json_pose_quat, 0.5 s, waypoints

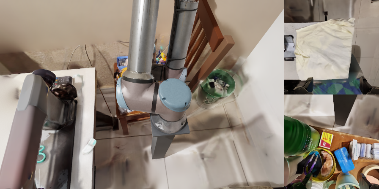R 43 -570 -151, -7 -2 -100, 96 27 -7, 87. L 376 337 413, 46 1 -89, 2 100 3, 87. Camera 142 14 765, -4 -49 -87, -99 10 -1
{"right": {"position": [0.043, -0.570, -0.151], "rotation": [0.021, -0.602, -0.798, 0.027], "gripper": 0.087}, "left": {"position": [0.376, 0.337, 0.413], "rotation": [0.237, 0.014, 0.971, 0.010], "gripper": 0.087}}

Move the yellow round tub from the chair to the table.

{"right": {"position": [0.042, -0.569, -0.157], "rotation": [0.021, -0.601, -0.799, 0.027], "gripper": 0.048}}
